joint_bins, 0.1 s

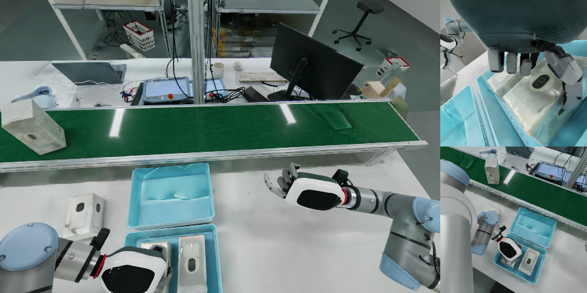R joints 40 -102 117 -146 -104 -175, 439 -209 225, 62 53 -58, -6 77 64, 92, tips 38 56 200, 45 164 207, 32 113 125, 3 132 143, -23 143 118. L joints -8 -92 -142 39 117 174, 162 203 77, 7 -3 -100, 9 -100 4, 88, tips -28 64 201, -35 167 209, -19 114 125, -3 124 104, 16 127 84. Camera 152 28 825, 55 -3 -83, 3 -100 6

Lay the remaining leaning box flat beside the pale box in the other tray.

128 128 128 128 128 128 254 128 128 128 128 128 128 128 128 128 128 128 128 128 128 128 128 127 128 129 128 128 251 128 128 128 128 128 128 128 128 128 128 128 128 128 128 128
